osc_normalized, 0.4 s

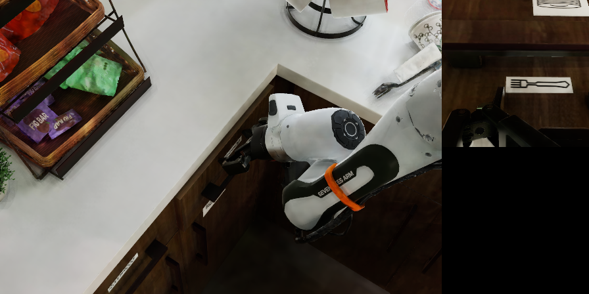R 679 123 -77, 55 35 -75, -54 84 0, 88. Camera 79 403 920, 51 -21 -83, -39 -92 0

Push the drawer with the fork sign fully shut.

[0.060, 0.038, -0.001, 0.000, 0.000, 0.000, -1.00]
